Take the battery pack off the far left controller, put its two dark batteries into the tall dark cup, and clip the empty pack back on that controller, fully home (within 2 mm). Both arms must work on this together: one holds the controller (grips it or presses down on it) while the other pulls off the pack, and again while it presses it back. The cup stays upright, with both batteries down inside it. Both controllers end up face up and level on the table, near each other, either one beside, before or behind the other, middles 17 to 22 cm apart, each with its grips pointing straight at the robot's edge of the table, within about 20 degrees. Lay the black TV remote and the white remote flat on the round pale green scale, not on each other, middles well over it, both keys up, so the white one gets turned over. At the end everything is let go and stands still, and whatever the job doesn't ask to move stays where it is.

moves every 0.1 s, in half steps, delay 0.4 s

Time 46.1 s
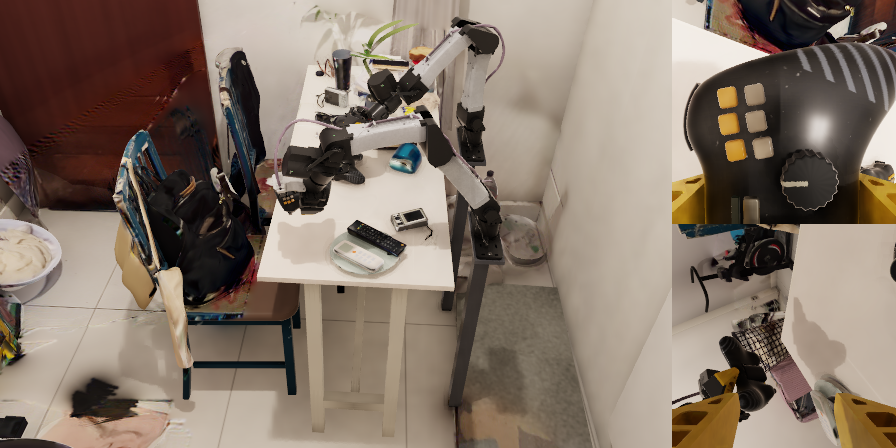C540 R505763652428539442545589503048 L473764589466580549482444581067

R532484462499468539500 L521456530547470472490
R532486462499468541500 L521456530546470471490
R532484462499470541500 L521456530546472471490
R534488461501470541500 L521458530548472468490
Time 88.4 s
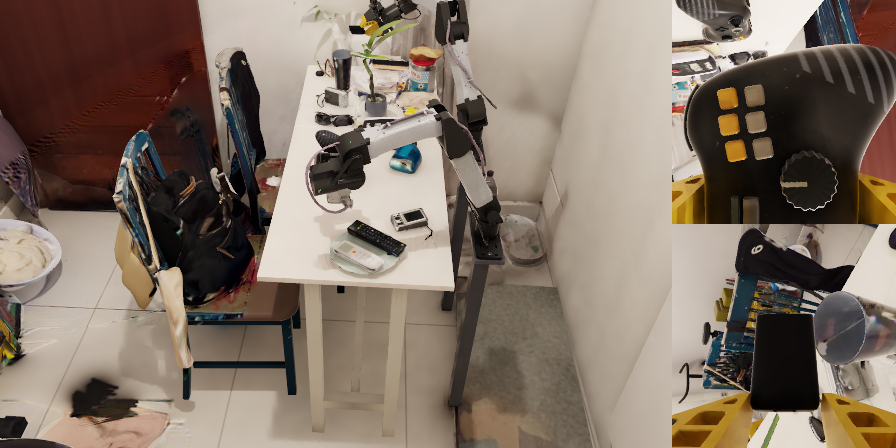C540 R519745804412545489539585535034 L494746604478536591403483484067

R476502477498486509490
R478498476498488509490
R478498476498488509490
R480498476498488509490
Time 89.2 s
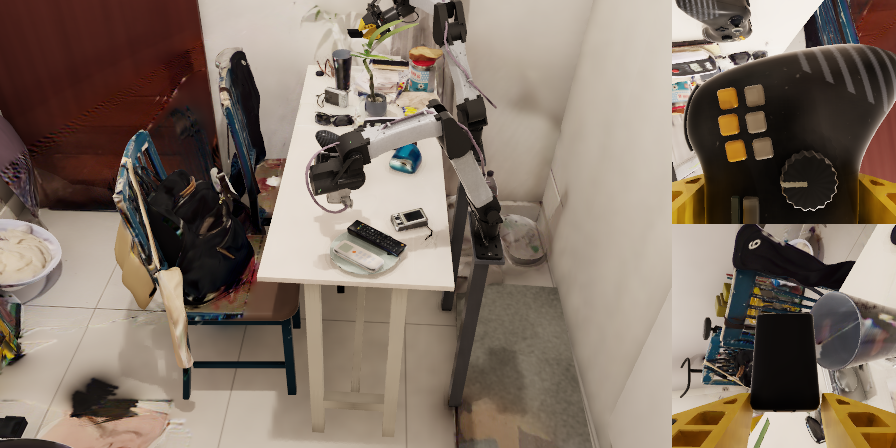C540 R518747804412544486537586535034 L494746604478536591403483484067

hold
R500504500
R500504502
R502506501
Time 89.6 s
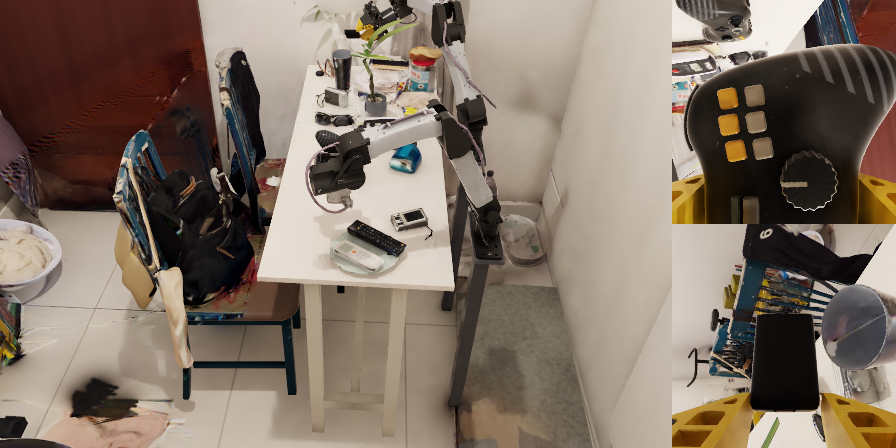C540 R515747802411541481533587536034 L494746604478536591403483484067

R502506500
R502506500
R502506500
hold
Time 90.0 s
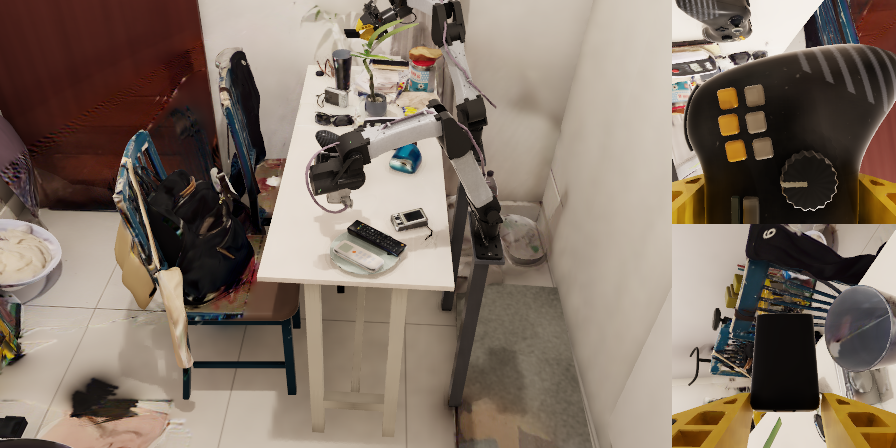C540 R515746802411541481532587537034 L494746604478536591403483484067

hold
hold
hold
hold
hold
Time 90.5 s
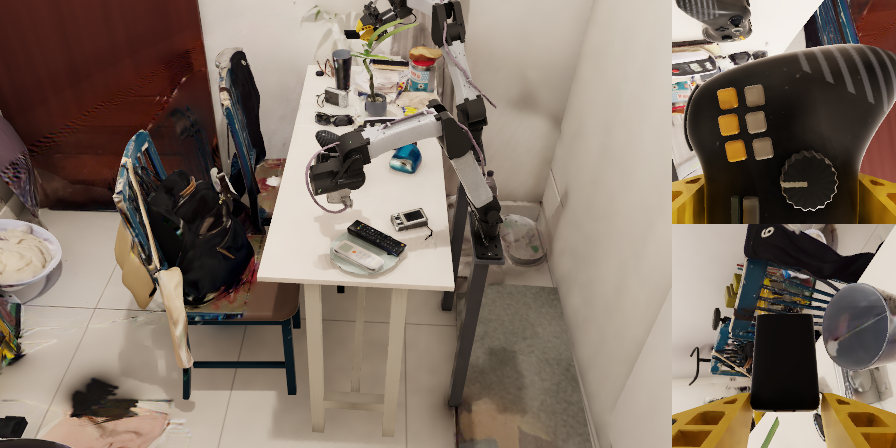C540 R515747802411541481533587536034 L494746604478536591403483484067

R501518496499502494490
R502540489497504486490
R501540485488508482490
R496524484481514482490
R493500489474518486490
R494488491466522485490
R494476493464526488490
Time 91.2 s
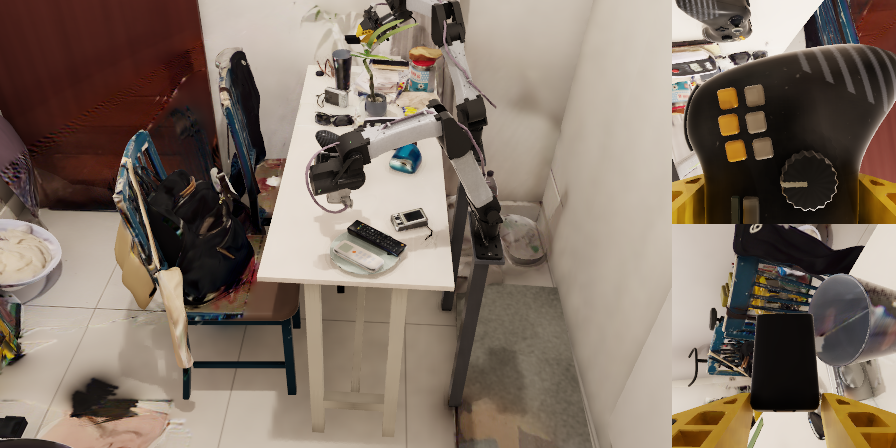C540 R516755801413545480538587531034 L494746604478536591403483484067

R494474493462526486490
R494472493460526487490
R492470494462526488490
R492464500464528488490
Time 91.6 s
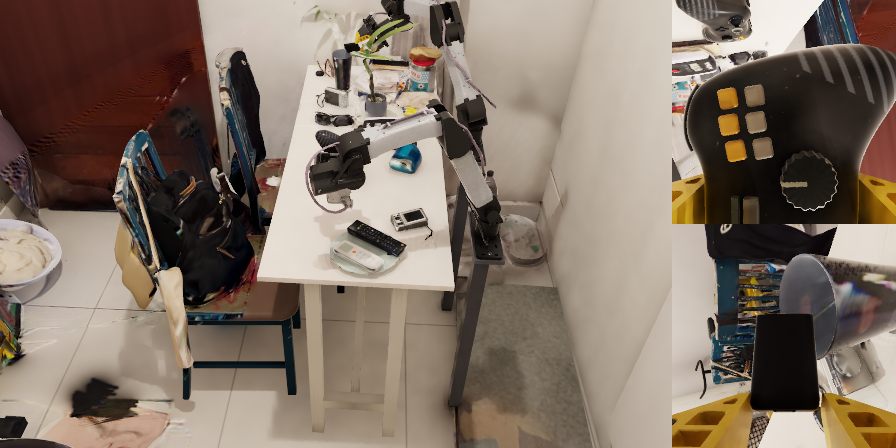C540 R515758800415549481547587513034 L494746604478536591403483484067

R490462502464528488490
R491460504464528488490
R491466504462530486490
R491474506462528486490
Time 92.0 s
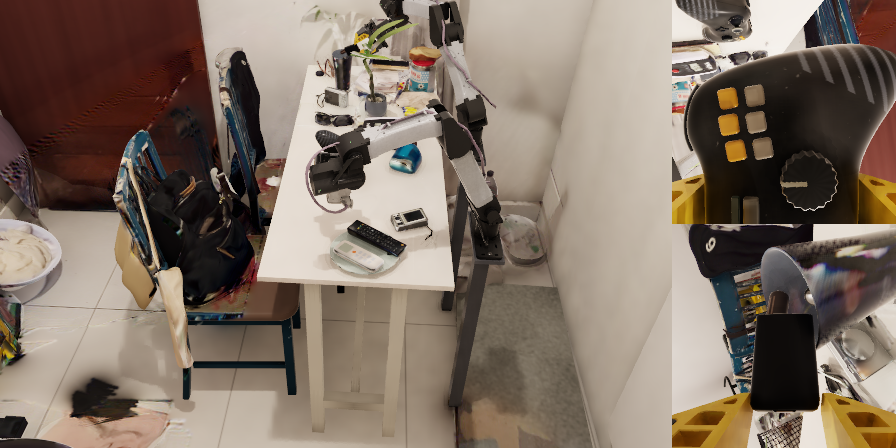C540 R514758798416550480553584488034 L494746604478536591403483484067

R491480506462528486490
R491488506468524487490
R491496506473520488490
R493500506481514490490
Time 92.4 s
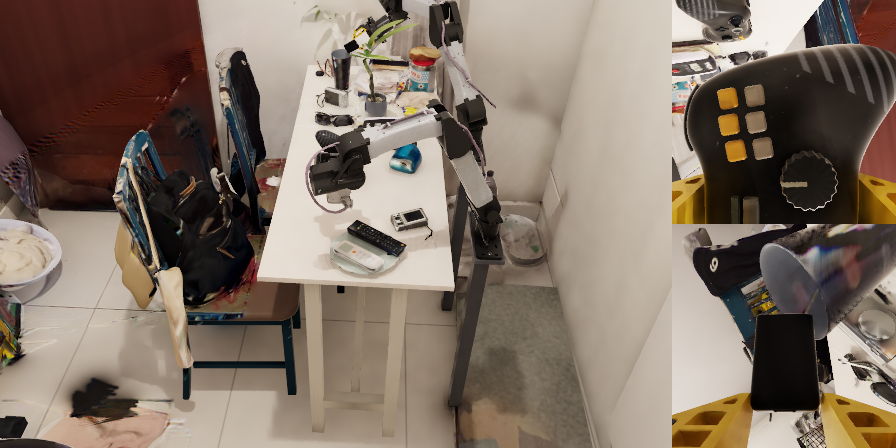C540 R513754799416551481555577466034 L494746604478536591403483484067

R495500505490508494490
R497500505497504495490
R497498505
R495498505
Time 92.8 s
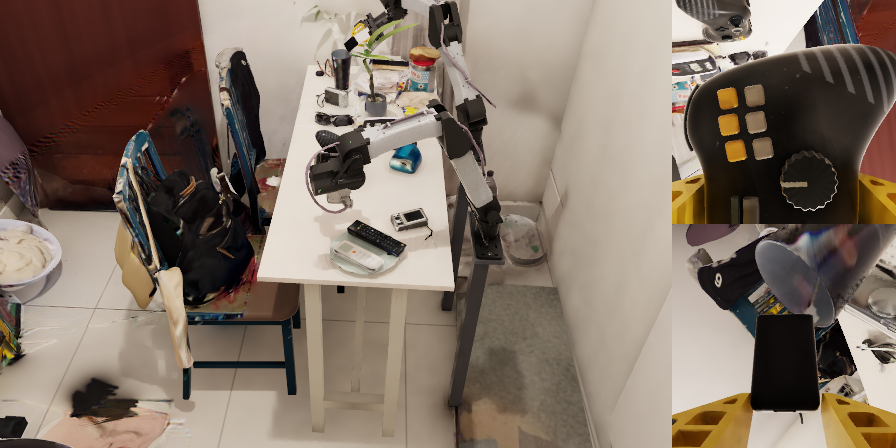C540 R512752799417552482554568450034 L494746604478536591403483484067

R497500505
R499498502508498498490
R500496500513494501490
R502492500525484502490
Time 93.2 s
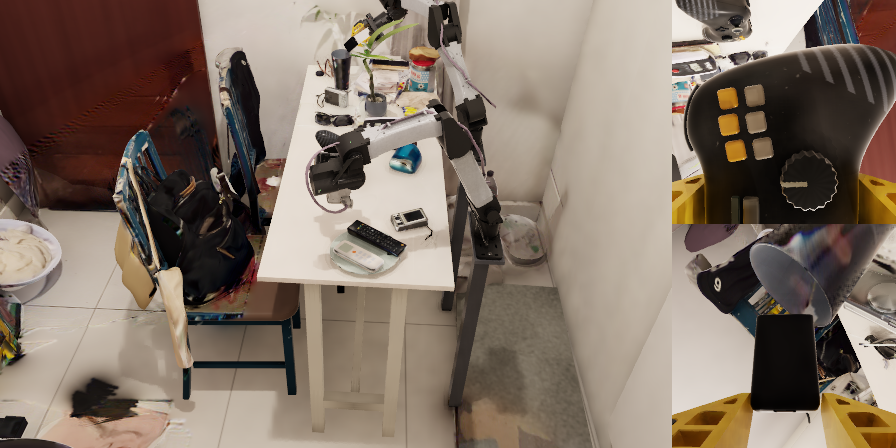C540 R512752799417553482554567448034 L494746604478536591403483484067

R504490499536478504490
R504486501545472508490
R504488501547470509490
R504488501549468509490
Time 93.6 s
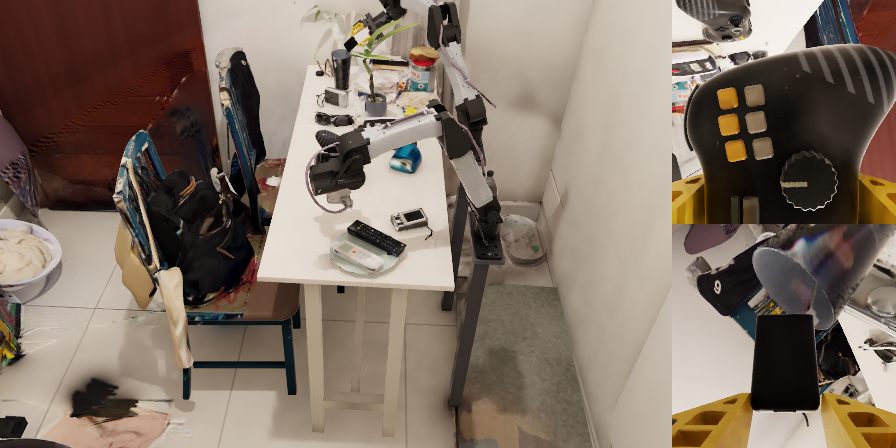C540 R512752799418554482555567451034 L494746604478536591403483484067

R506488501549468509490
R507490503551468508490
R507490503551468508490
R507490503551468508490
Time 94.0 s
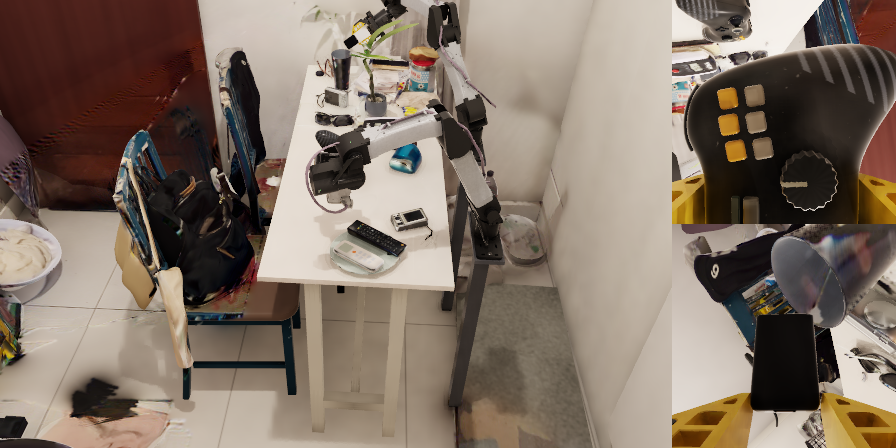C540 R513750799418555482558577472034 L494746604478536591403483484067

R505492503551468506490
R503496505551468506490
R499500506550468505490
R495504503550468505490
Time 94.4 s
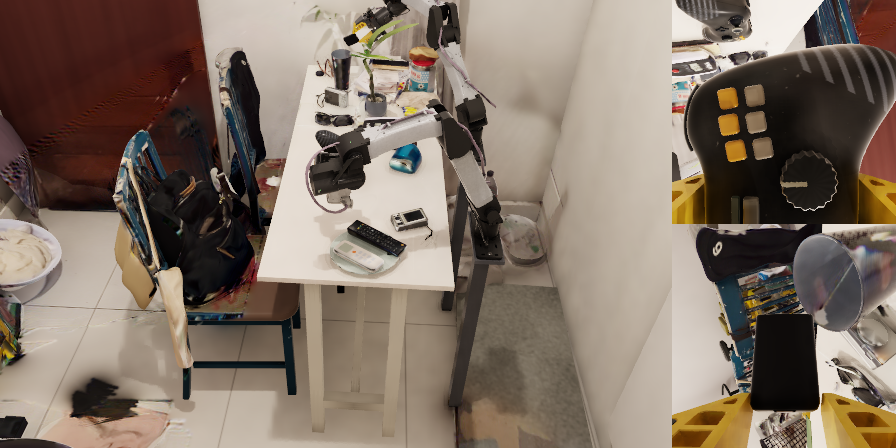C540 R513748798419556482557582499034 L494746604478536591403483484067

R490506502552468502490
R490506500552468502490
R490504502552468502490
R491504506552470502490
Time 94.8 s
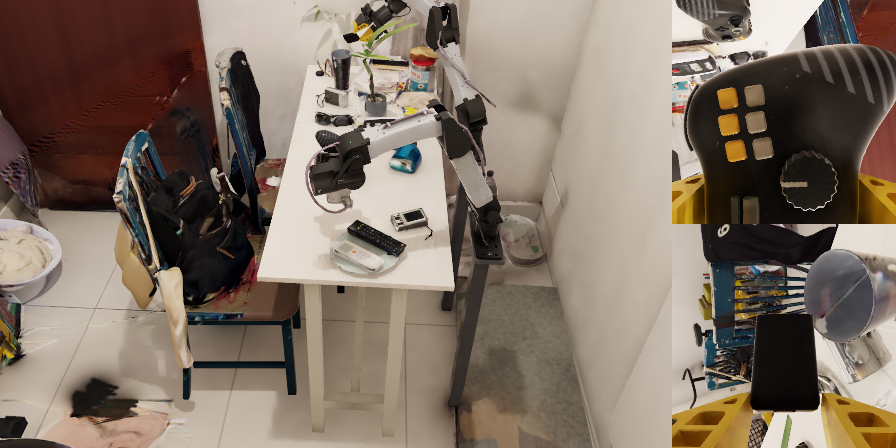C540 R514748799420558483553581525034 L494746604478536591403483484067

R491504506552470502490
R489504507552468502490
R490504502550468503490
R491502504550468503490
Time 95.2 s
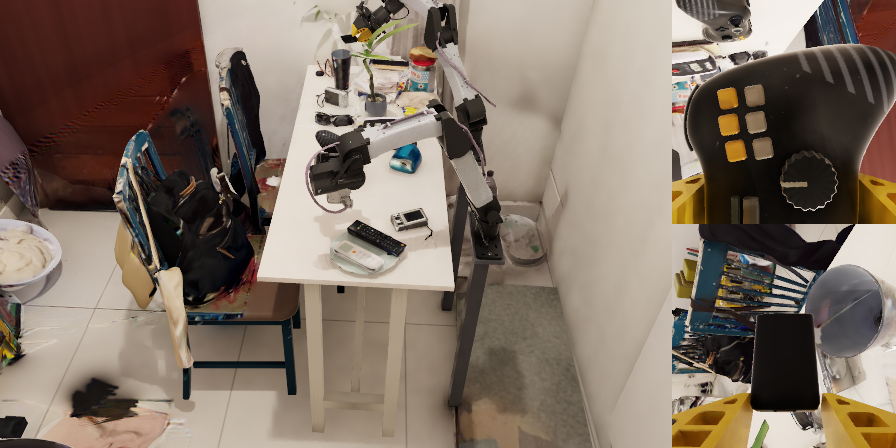C540 R512749798422561485548573549034 L494746604478536591403483484067

R491502504550470503490
R494504501541474501490
R498504499533480500490
R501498496523486501490
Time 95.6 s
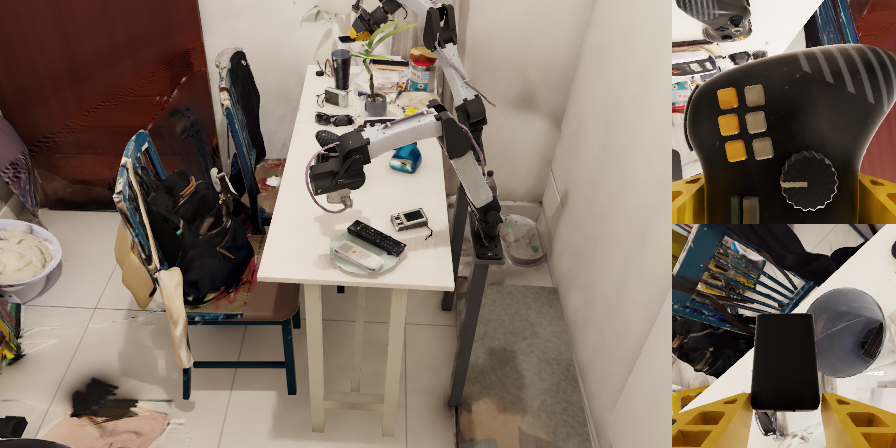C540 R510750799424564488538559571034 L494746604478536591403483484067

R505492495515490501490
R504480493511494502490
R505478495509496502490
R505478495507496503490
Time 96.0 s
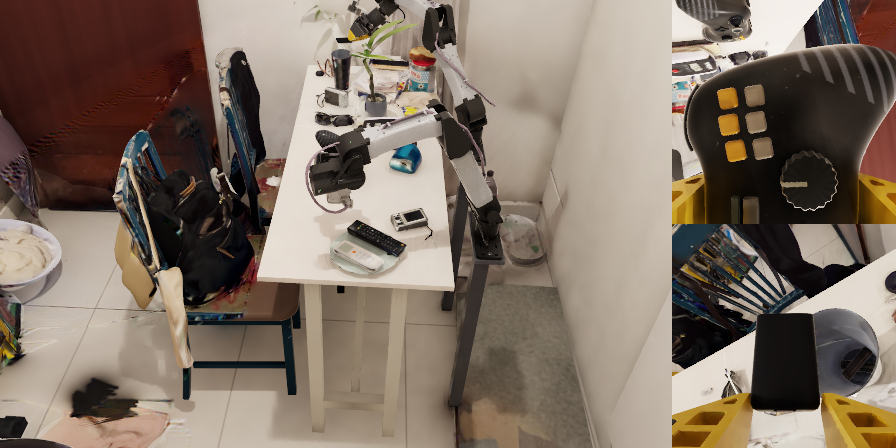C540 R509753800425565490531547583034 L494746604478536591403483484067

R504478493507496503490
R503478493507498503490
R503478495505498503490
R503480495
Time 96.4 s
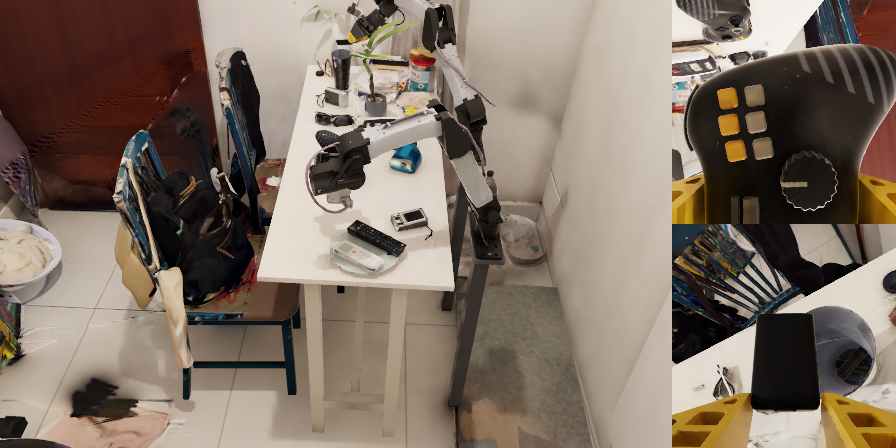C540 R509754800425566491529545584034 L494746604478536591403483484067

R501488496
R500494498
R500496498
R500496498
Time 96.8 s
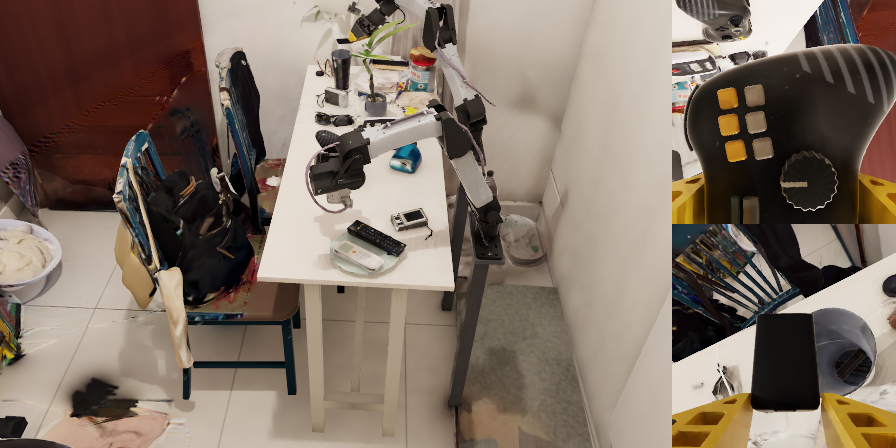C540 R509752800425566491528543586034 L494746604478536591403483484067

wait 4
R514476497497506505490
R525456494496510507490
R547420491489518515490
R562398494486526520490
R578390498480532521490
R582390501478534520490
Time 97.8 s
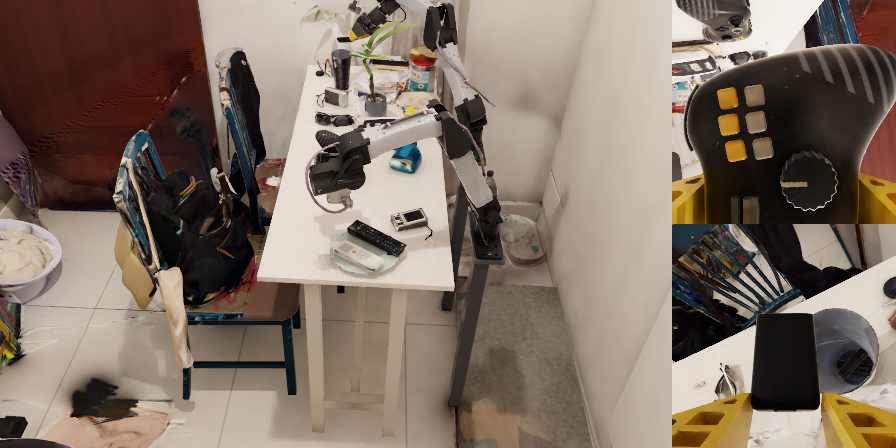C540 R510748798425565492528543586034 L494746604478536591403483484067

R577396494474534521490
R572404485470534519490
R562406467469534518490
R554408452469536518490
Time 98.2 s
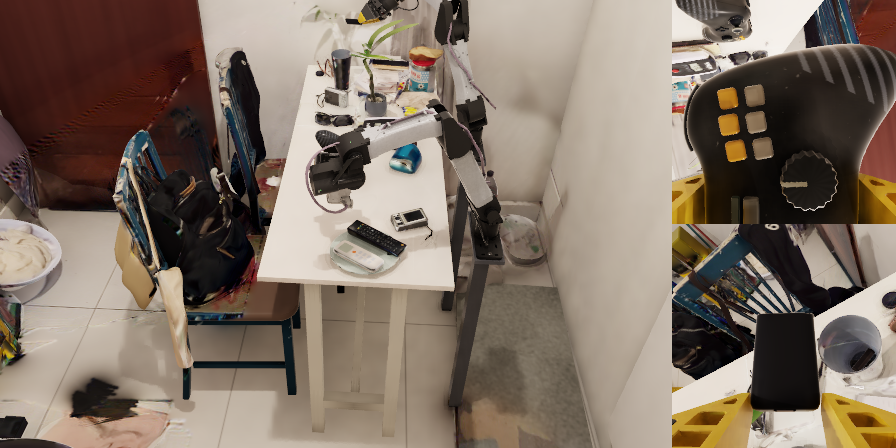C540 R520727795417556501533548581034 L494746604478536591403483484067

R539416431469536516490
R530424425470538513490
R517448432473536508490
R501472442474530504490
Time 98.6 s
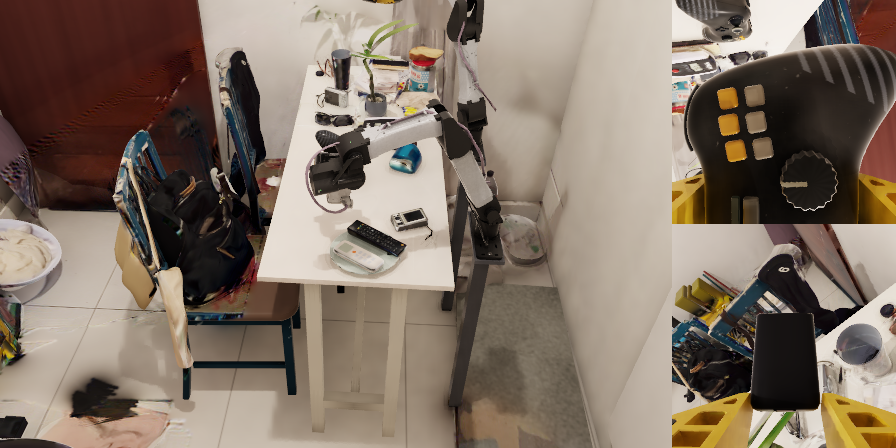C540 R530707788412547510539558571034 L494746604478536591403483484067

R494490456473526500490
R493508487477522497490
R488514484479518497490
R483514471479516497490
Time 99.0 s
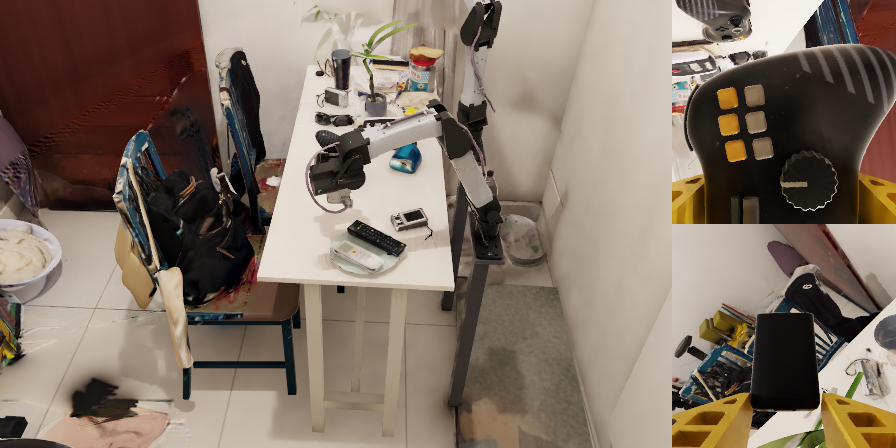C540 R535690770410539518542566562034 L494746604478536591403483484067

R479506454481512498490
R487506472485512497490
R483512473485508497490
R472522468483504496490
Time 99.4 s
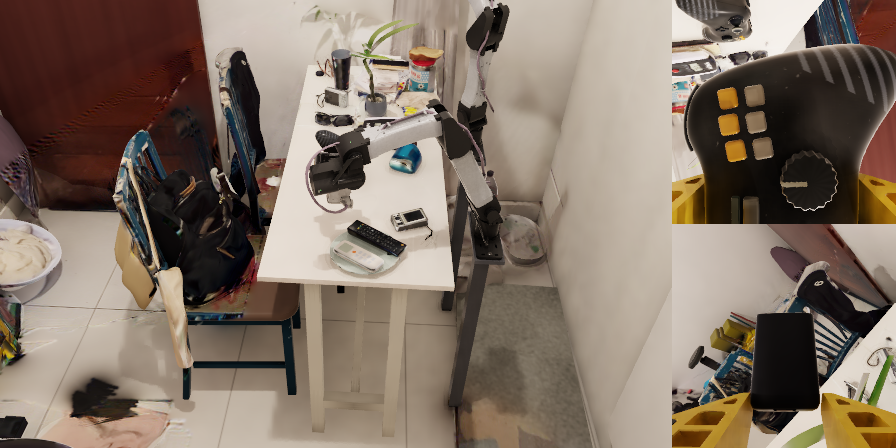C540 R533687761410539519543571555034 L494746604478536591403483484067

R464526453483500496490
R471524474485504495490
R471520474487504497490
R464520467487502497490
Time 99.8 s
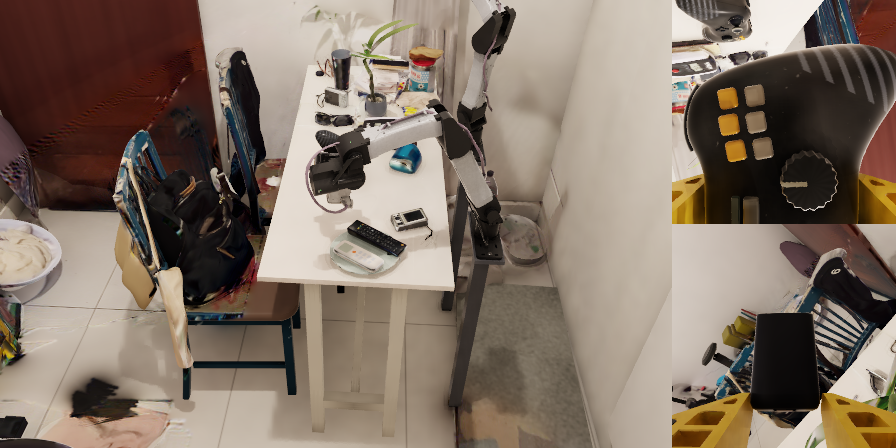C540 R531684750409538516540574553034 L494746603478536591403483484067

R456524453487496497490
R465522473489502496490
R465524475489502496490
R459526466487500497490
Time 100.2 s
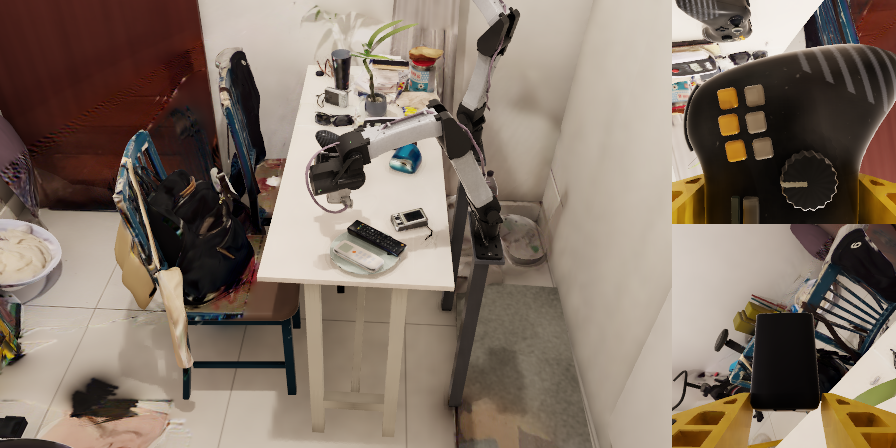C540 R527684738408538508536577552034 L494746603478536591403483484067

R454528451487496497490
R460528470488500495490
R461530472488500495490
R456532463486498495490
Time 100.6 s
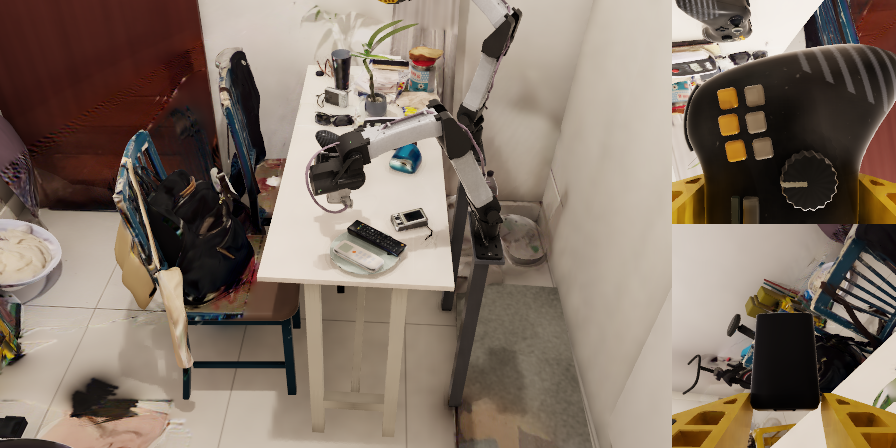C540 R523684727407536499530580552034 L494746603478536591403483484067

R451534448486494495490
R457532467488498495490
R458534469488498495490
R453538460486496495490
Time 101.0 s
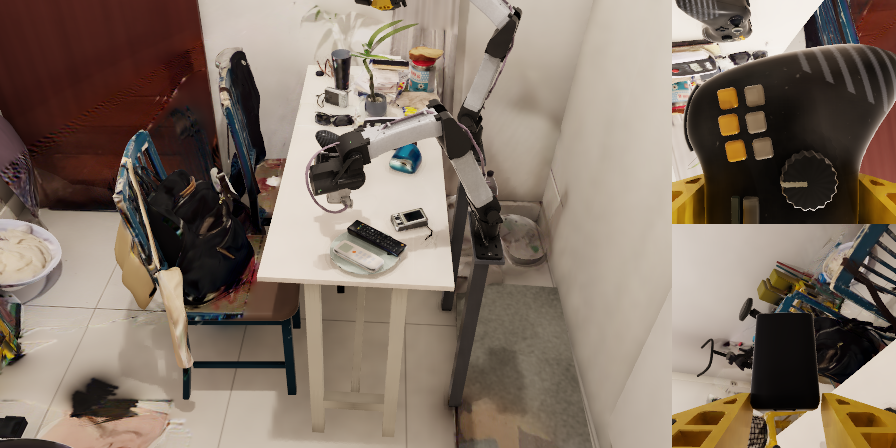C540 R519685716407535490525582551034 L494746603478536591403483484067

R450542444486490493490
R456540463488496493490
R454542463488496493490
R448548455488492493490
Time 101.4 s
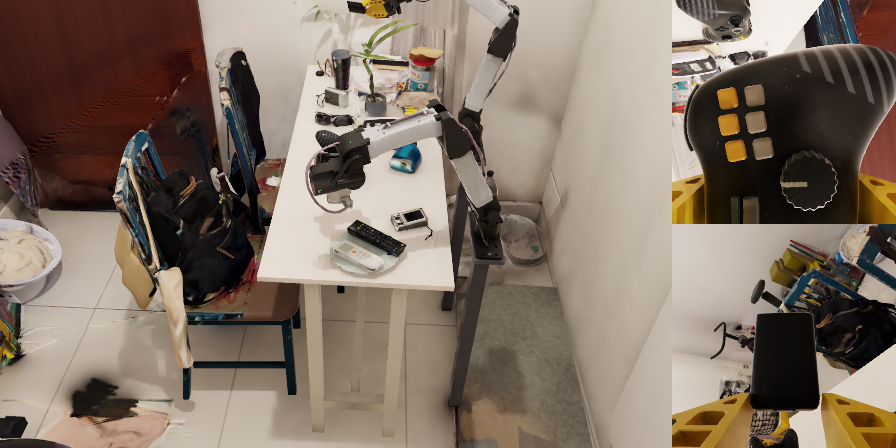C540 R515686706408533480520585549034 L494746603478536591403483484067

R443554442486488491490
R450552461488492491490
R447560459487490489490
R442566448487488487490
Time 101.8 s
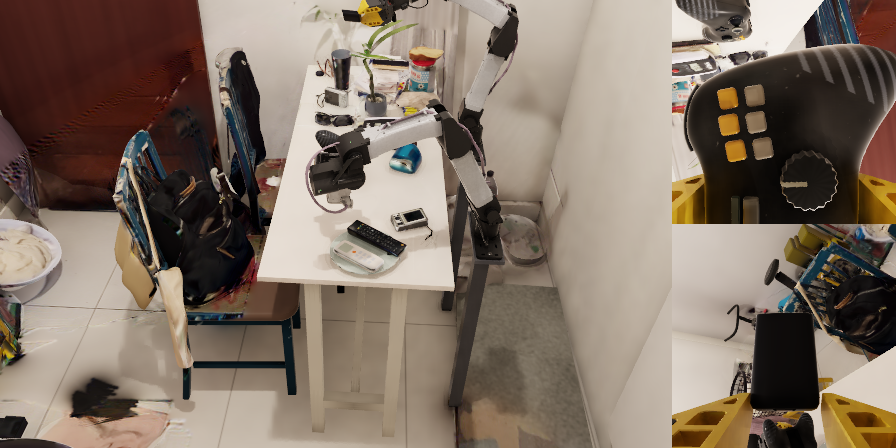C540 R512688695409530470514588546034 L494746603478536591403483484067

R439572432485482487490
R445568449489486486490
R449572450489486486490
R449572442487486489490
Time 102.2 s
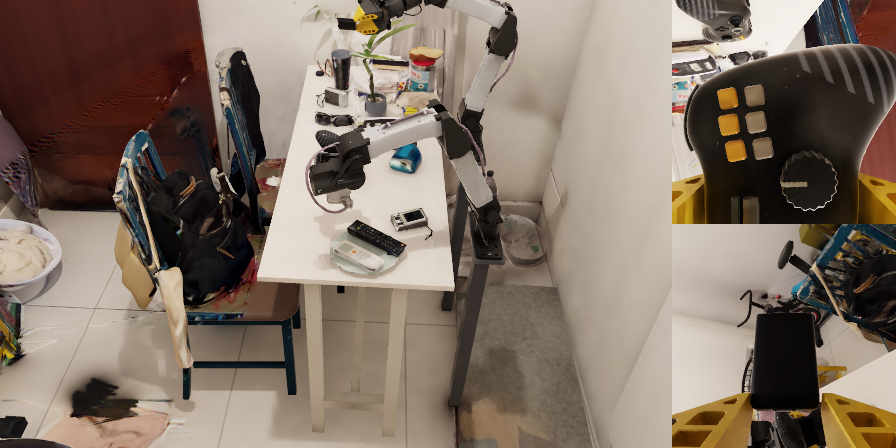C540 R508690686412526461508590542034 L494746603478536591403483484067

R449580430485482489490
R455578449488486484490
R457584448490486484490
R458582442489486490490
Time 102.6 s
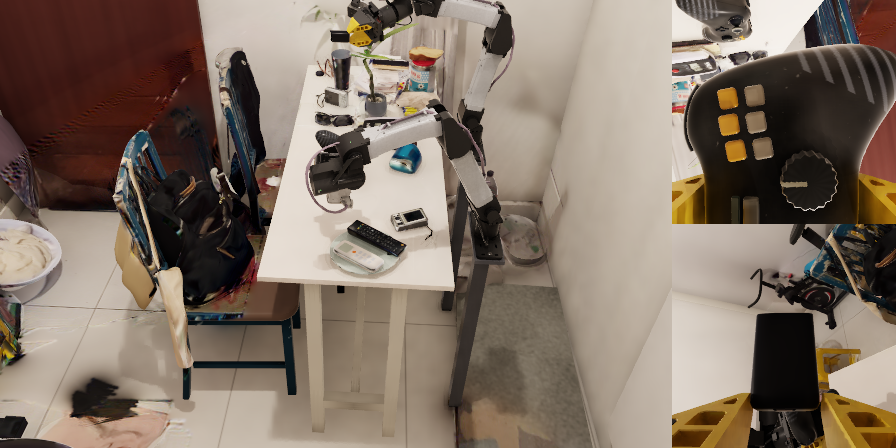C540 R503694676416522450502593537034 L494746603478536591403483484067

R457590430488482491490
R461590450492488485490
R464596451492490485490
R467592446492488492490
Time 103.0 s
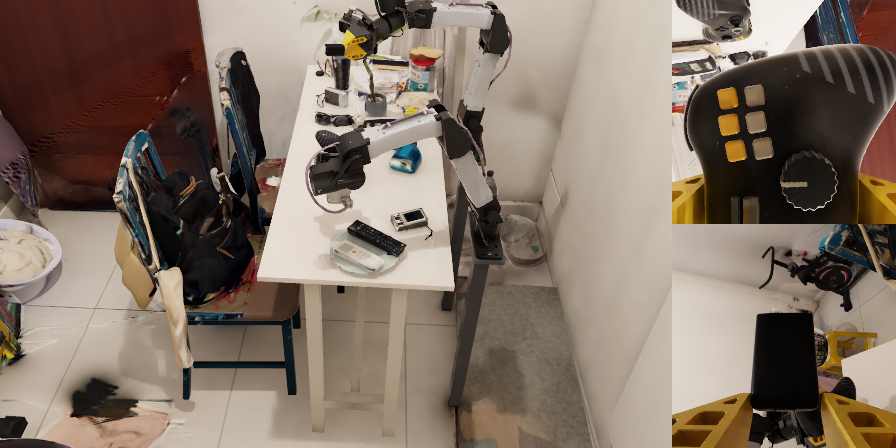C540 R500699666421517441497595532034 L494746603478536591403483484067

R468602436489486490490
R470600452494490485490
R472604453494490485490
R474600451494490491490
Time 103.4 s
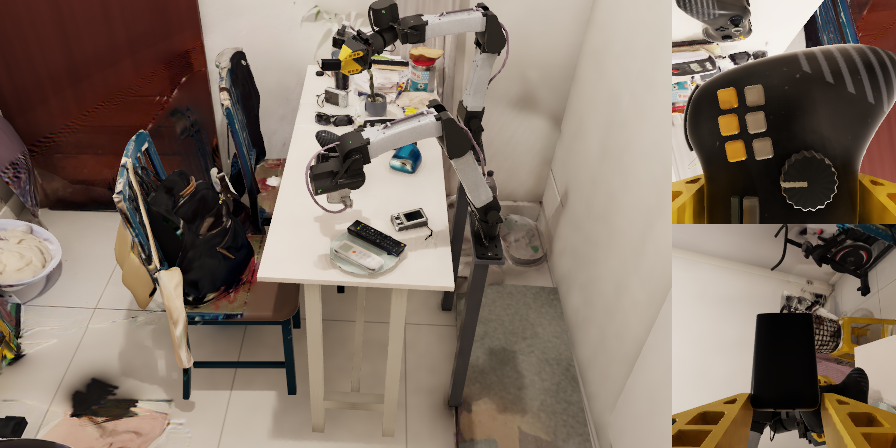C540 R498706657427512433491596527034 L494746603478536591403483484067

R476612440492488492490
R477608454495492487490
R479610456496492484490
R481604453496492491490
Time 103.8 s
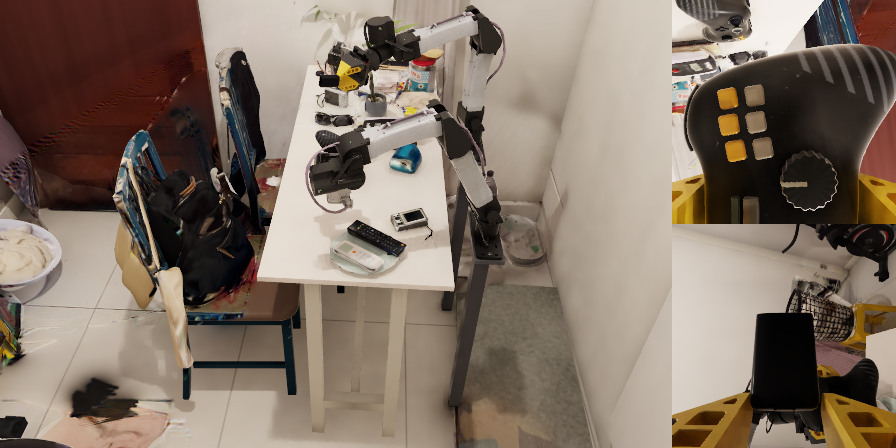C540 R497713648432506427486597521034 L494746603478536591403483484067

R482612443494488493490
R484610457497492486490
R486614456499492486490
R489604451498492490490
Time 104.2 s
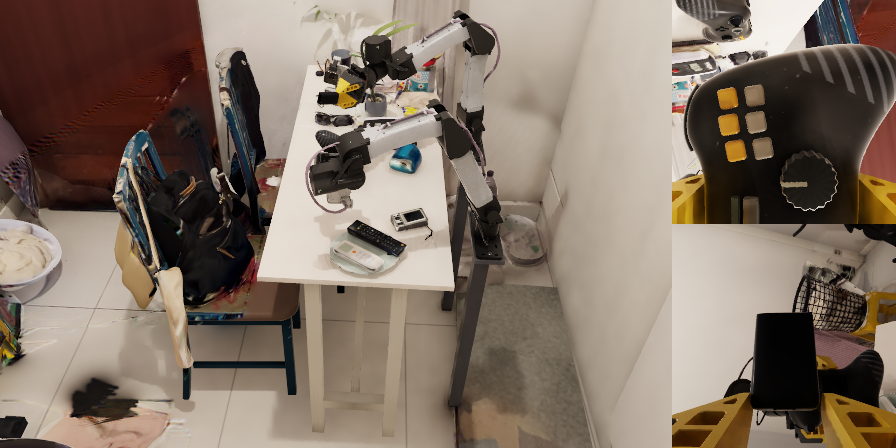C540 R496722640438501422481597516034 L494746603478536591403483484067

R491608443498492492490
R490604459501494487490
R493590463505500486490
R498570464506502490490
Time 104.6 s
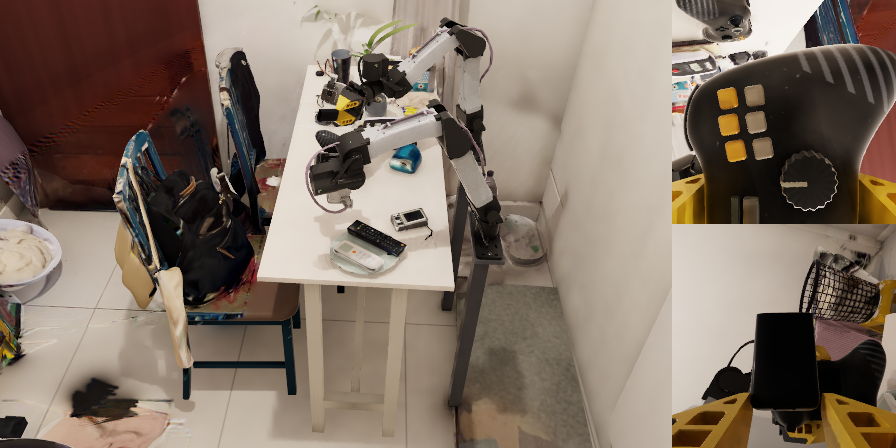C540 R496730632443496418477597511034 L494746603478536591403483484067

R501560459506504492490
R494562466509506494490
R484558483509510494490
R481554488509512494490
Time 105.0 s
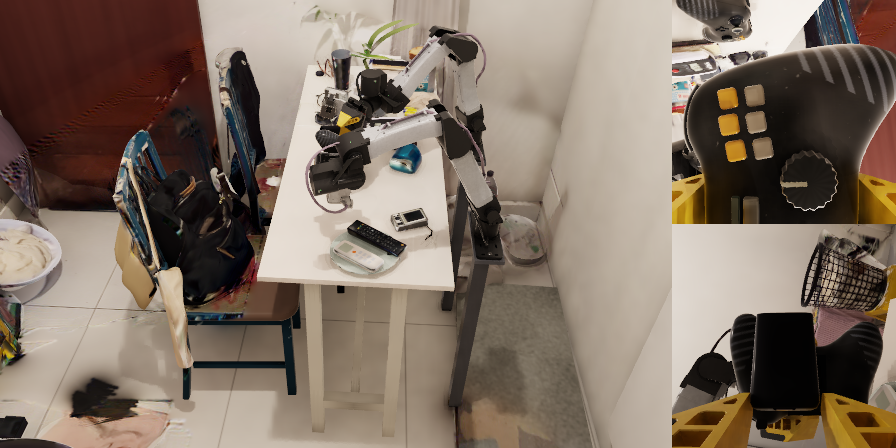C540 R498738624448497414478597510034 L494746603478536591403483484067

R481552488509512494490
R482550486509510494490
R482548486509510496490
R482546486509510496490
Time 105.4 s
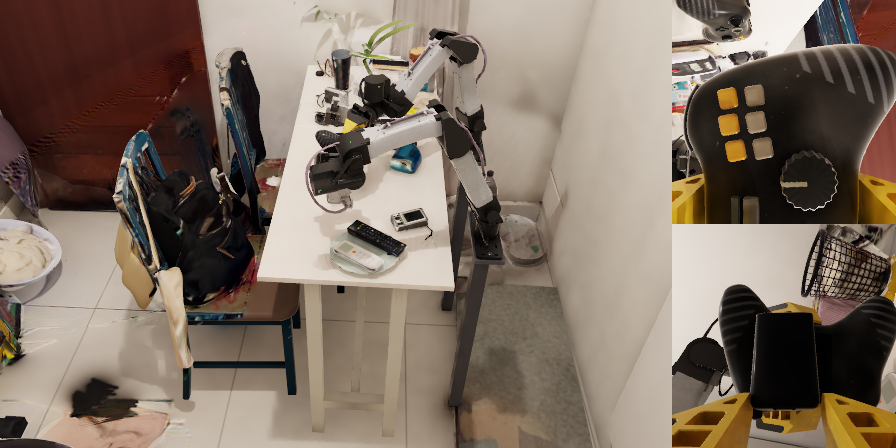C540 R500739619449498414477597511034 L494746603478536591403483484067

R482544484509510496490
R479542489507510496490
R476538493505510497490
R473536498505510497490
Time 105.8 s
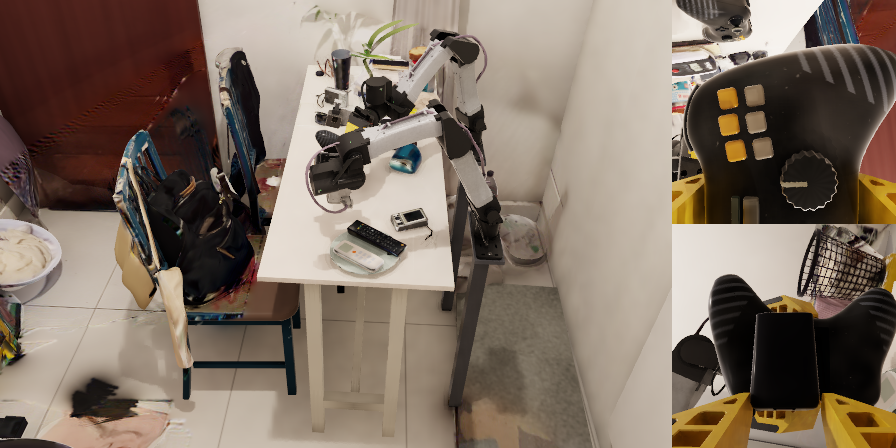C540 R501741616449500414478597513034 L494746603478536591403483484067

R475536498505510497490
R475534498505508497490
R477534497505508497490
R482530500503506497490
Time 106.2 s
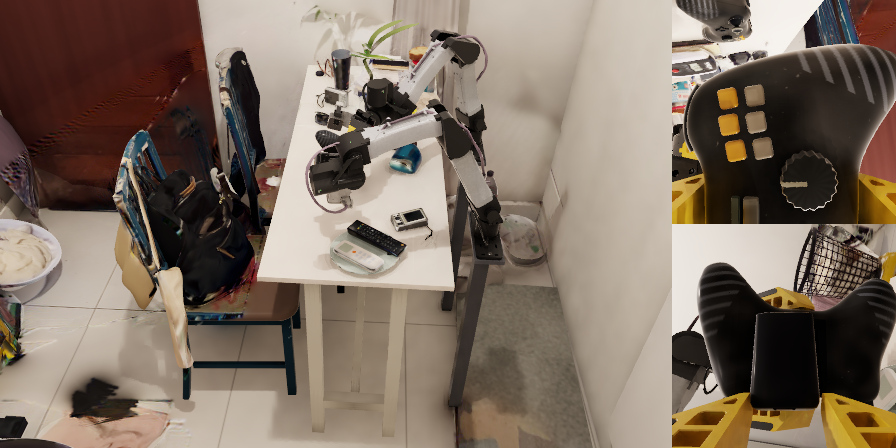C540 R502742615449501414478597514034 L494746603478536591403483484067

R488516501
R494504501
R496496501
R498494500
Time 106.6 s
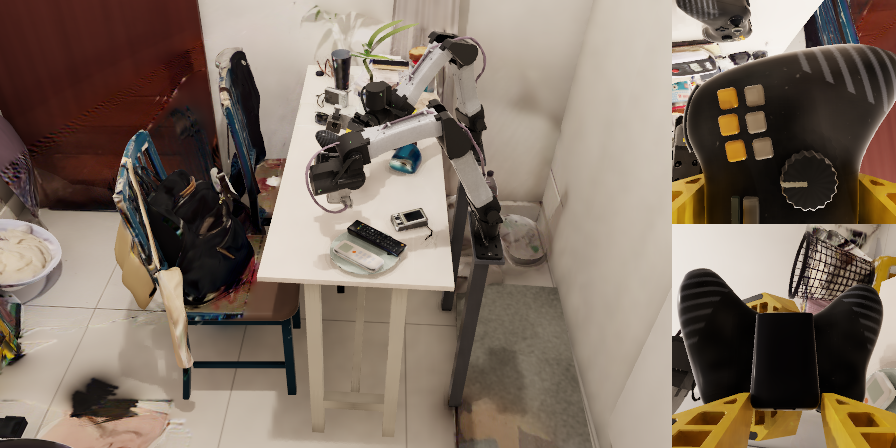C540 R500746615446504416480597517034 L494746603478536591403483484067

R498496500
hold
hold
hold
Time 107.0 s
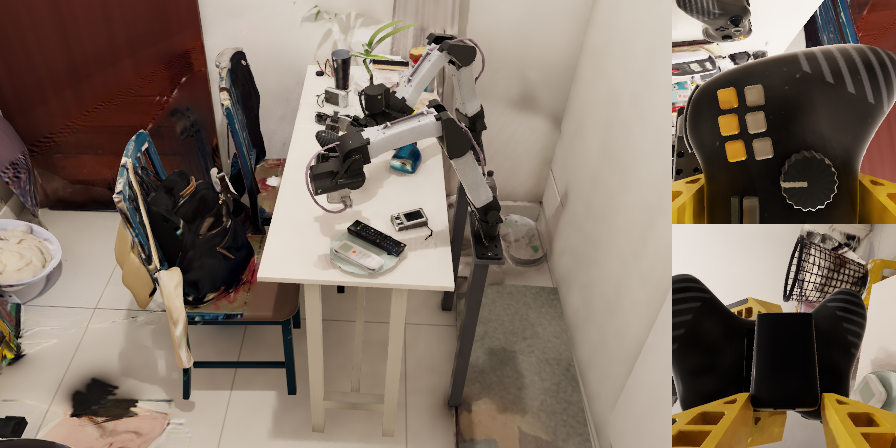C540 R499746615446504416481597518034 L494746603478536591403483484067

R506498492502500501490
R510498483
R515498476
R516498472
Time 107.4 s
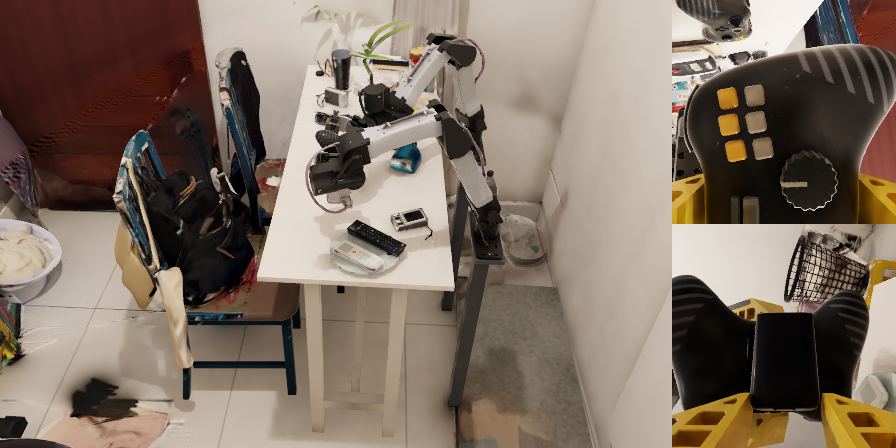C540 R499746615446504416480596517034 L494746603478536591403483484067

R513494478
R510490483497502497490
R507486488493500496490
R509482488488498495490
R511488485478492493490
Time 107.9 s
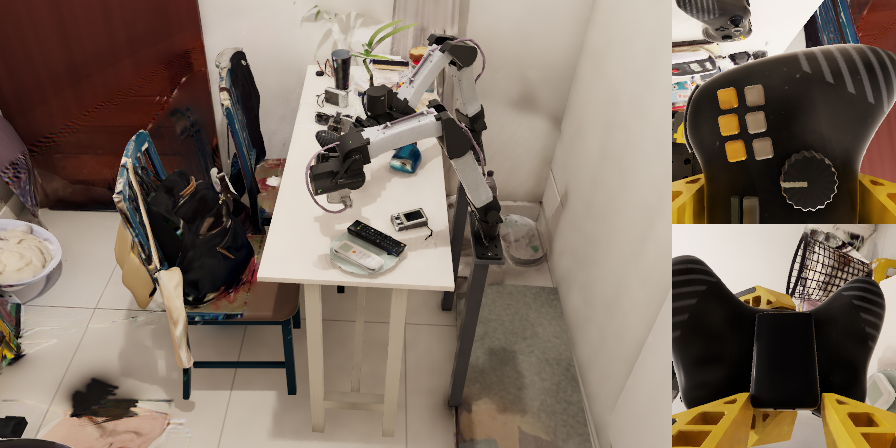C540 R501745611446503416479596517034 L494746603478536591403483484067

R510492483469488491490
R514500480469482489490 L501504498
R518506479472478486490 L502506500
R521508477480476486490 L499506506
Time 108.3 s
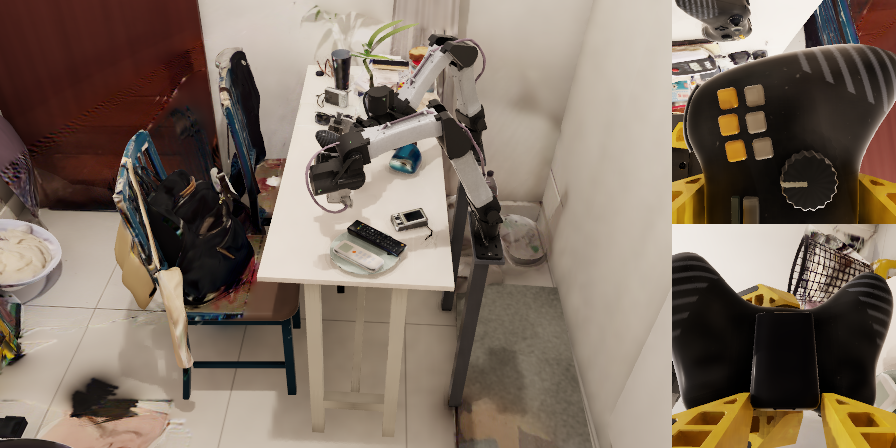C540 R501744610445500417480597514034 L494746604478535591403483483067

R523508474489476488490 L497506515
R521504475494476493490 L495500524
R520502479497480495490 L498496525
R525502476497478497490 L501494529
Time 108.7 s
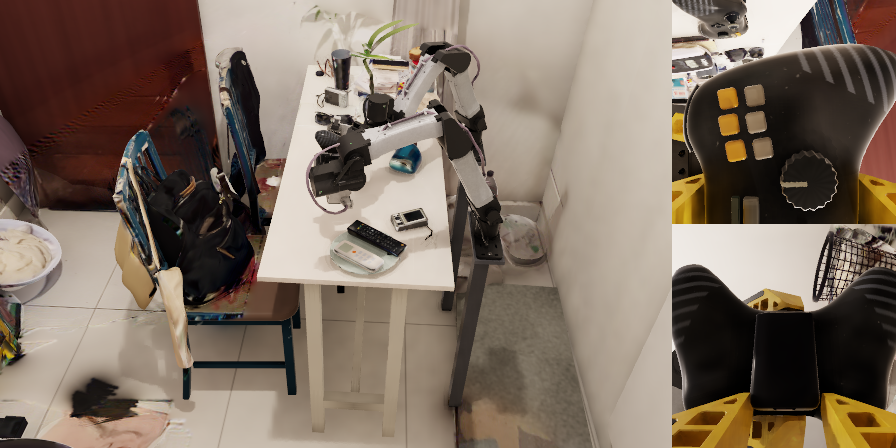C540 R500745608449489415481598498034 L494746602477536590403483482067

R530502470497474497490 L502492534
R533504466497472497490 L501492539
R537502465498472499490 L505490540504506499490
R541498466498472499490 L509486539506506499490
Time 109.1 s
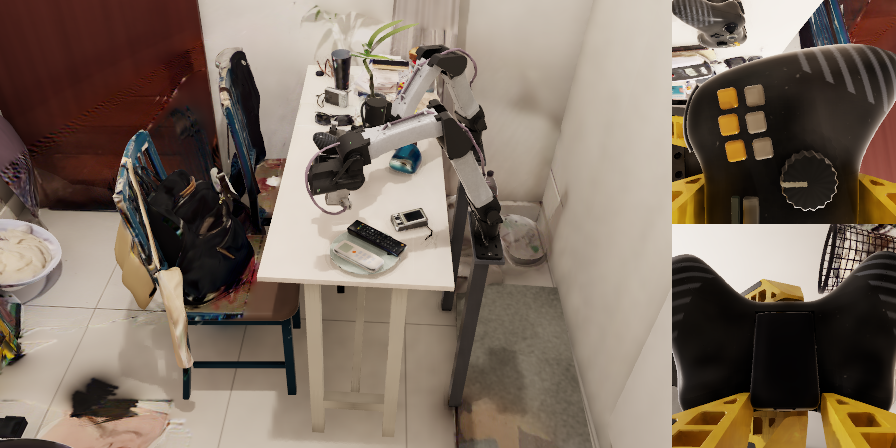C540 R499747607451488414484599496034 L492747602476538589403483481067

R544494467500474498490 L512482540506508501490
R544492467500474498490 L512480540509508502490
R544492467500474500490 L512480540509508502490
R544492467500476500490 L512480540509508502490
